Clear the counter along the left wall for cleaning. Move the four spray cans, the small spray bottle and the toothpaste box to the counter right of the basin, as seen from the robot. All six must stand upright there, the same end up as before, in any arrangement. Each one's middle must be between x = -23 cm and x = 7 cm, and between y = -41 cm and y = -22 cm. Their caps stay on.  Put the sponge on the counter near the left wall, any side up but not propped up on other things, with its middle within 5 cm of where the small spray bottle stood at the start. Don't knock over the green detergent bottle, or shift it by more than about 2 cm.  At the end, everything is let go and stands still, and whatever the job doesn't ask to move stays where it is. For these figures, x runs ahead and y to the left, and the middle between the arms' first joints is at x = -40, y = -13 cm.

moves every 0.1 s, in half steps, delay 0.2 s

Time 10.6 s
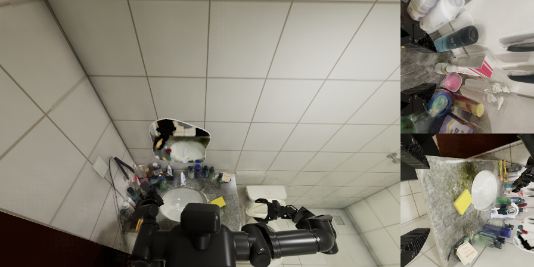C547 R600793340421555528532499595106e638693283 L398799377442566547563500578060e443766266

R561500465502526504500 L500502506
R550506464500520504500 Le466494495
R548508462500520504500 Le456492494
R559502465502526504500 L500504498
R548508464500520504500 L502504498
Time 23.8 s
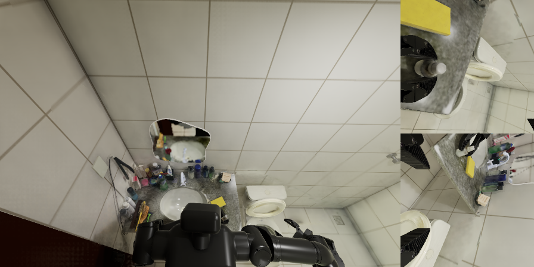C547 R638794320445544571579500562106e637705267 L555816334568567531542500409035e433763294

L498500500500500500510
hold
hold
hold
hold
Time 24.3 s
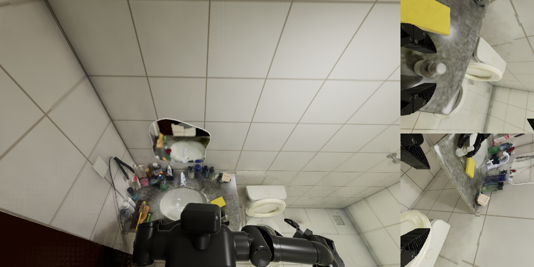C547 R638794320445544571579500562106e637705267 L555816334568567531542500409059e431763294

L469470487
L441440473
L436444495500490498500
L441462519500480498500
L447476524500478500500
L451480530500476498500
L448482538500472498500
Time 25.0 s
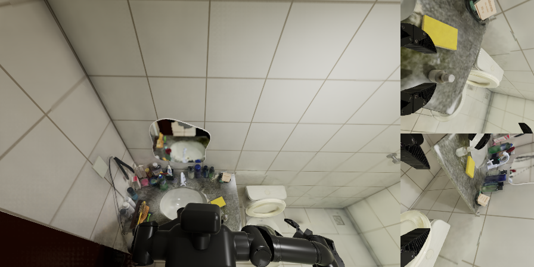C547 R638794320445544571579500562106e637705267 L540804335564566539551501414059e423761288

L453486534500476498500
L455486532500476498500
L446486540500470498500e500502450
L455488532500476498500e504504456
L455490530500476498500
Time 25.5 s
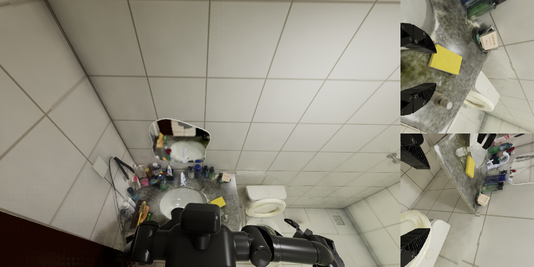C547 R638794320445544571579500562106e637705267 L527800345554565554570501429059e420761279

L448488538500470498500
L457488530500476498500
L457488528502476498500
L445486534502470498500
L455490526500476498500
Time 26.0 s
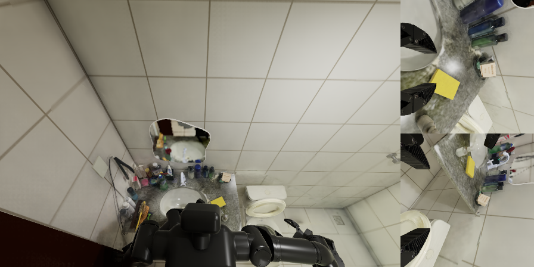C547 R638794320445544571579500562106e637705267 L516797353543563564583500444059e420761271

L453488522500476498500
L443484526502472498500
L453488522502476498500
L449488518502476500500e519500465
L439484519502472500500e522500461
